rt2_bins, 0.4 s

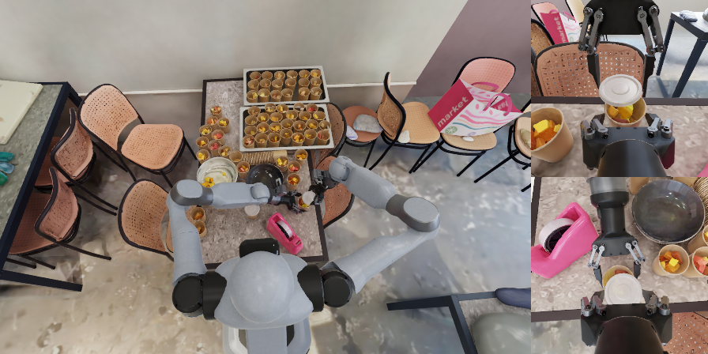R 445 -256 99, 2 31 -95, 100 -6 0, 74. L 437 -236 41, 3 -79 -62, -100 -4 1, 79. Camera -85 -9 1356, 47 -3 -88, -7 -100 -1

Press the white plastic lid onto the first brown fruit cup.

0 128 128 128 128 128 128 63 128 128 127 128 128 128 73
